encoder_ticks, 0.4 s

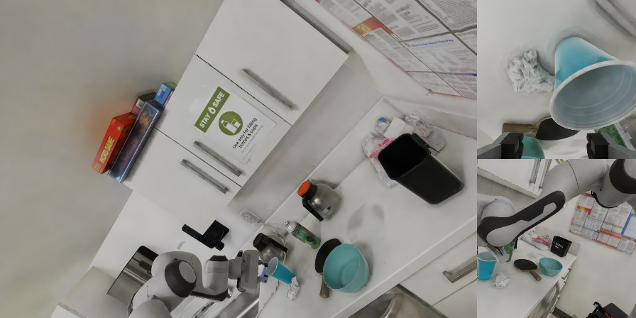R joints 26 39 20 -96 -53 108 10, 534 355 149, 28 -55 -78, 94 32 11, 50. Camera 116 -656 659, 66 75 -10, 38 -44 -82
2343,2493,2279,961,1446,3282,2167,50

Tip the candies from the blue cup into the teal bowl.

2354,2529,2271,984,1435,3286,2179,22
